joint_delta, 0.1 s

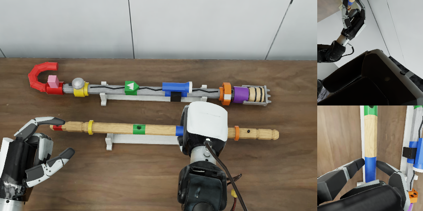R joints -24 19 5 -7 -110 18 51, 491 -44 52, 17 17 -97, 99 -3 17, 21, tips -2 135 179, -6 174 176, -16 124 109, -30 128 112, -51 130 118. L joints -1 10 9 -21 -10 9 -12, 414 186 191, 26 -94 23, 84 33 43, 44, tips 49 129 169, 46 192 164, 39 129 100, 54 130 101, 76 130 103. Camera 150 8 844, 46 0 -89, 1 -100 0

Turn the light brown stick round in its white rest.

R509500500509508501486479t500500500i500500500 L500500500500500500500506t500501500i500499500
